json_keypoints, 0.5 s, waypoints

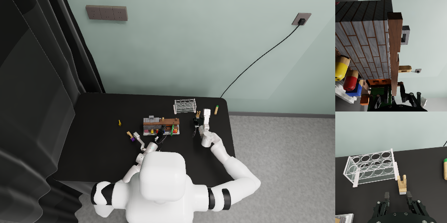R 588 -241 94, 88 9 -47, 5 -99 -11, 35. L 476 2 134, 91 -42 1, 0 0 100, 24. Camera -137 -11 1309, 53 0 -85, 3 -100 3
{"right": {"points": [482.6, -252.1, 149.6, 586.9, -213.8, 96.6, 589.4, -268.4, 90.6]}, "left": {"points": [367.3, 52.8, 133.0, 476.0, 2.3, 155.8, 476.2, 2.2, 111.3]}}

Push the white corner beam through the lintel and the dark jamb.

{"right": {"points": [531.0, -257.8, 122.4, 633.1, -223.2, 62.8, 636.4, -278.7, 62.3]}, "left": {"points": [367.3, 52.8, 133.0, 476.0, 2.3, 155.7, 476.2, 2.1, 111.4]}}
